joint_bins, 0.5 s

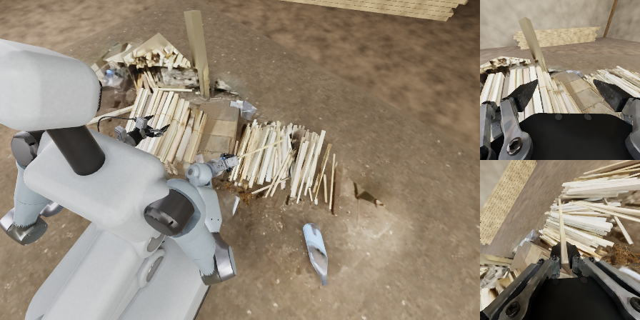R joints -72 71 -4 112 59 13 62, 452 -171 258, 78 -22 -59, -58 -63 -52, 12. L joints 102 -73 -34 -128 -13 12 0, 422 222 396, 96 -13 -25, -14 -99 -2, 101. Camera -112 -439 1290, 46 21 -86, 41 -91 0

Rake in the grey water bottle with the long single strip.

144 137 97 96 98 118 118 0 128 128 128 128 128 128 128 255
